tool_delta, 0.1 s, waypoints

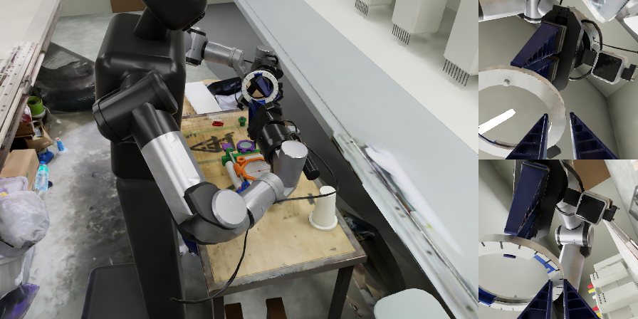R 37 609 1045, -22 -6 97, -50 87 -6, 12. L 89 602 1066, 1 -7 -100, 70 71 -4, 23. Camera 905, 0 62 79, 100 0 0

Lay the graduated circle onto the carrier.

R501500500499499500488 L499500500500501500499
